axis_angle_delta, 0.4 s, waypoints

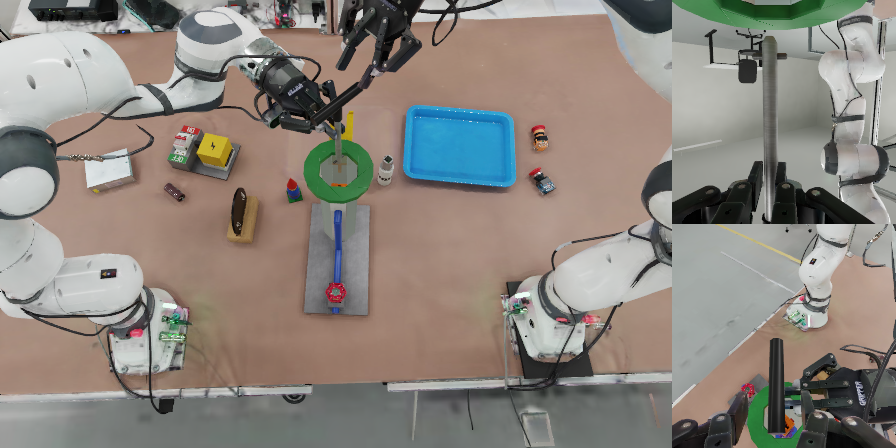R 264 -22 605, -43 49 -76, 75 66 0, 44. L 240 10 490, -75 -66 -1, 66 -75 -1, 12. Camera -194 11 1120, 37 1 -93, -3 -100 -2

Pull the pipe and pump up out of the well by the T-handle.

right position: -1.9 1.9 -2.7; rotation: 0.13 -0.71 0.70 0.3; gripper: 4.5
left rotation: -0.75 -0.66 0.00 0.2; gripper: 0.0
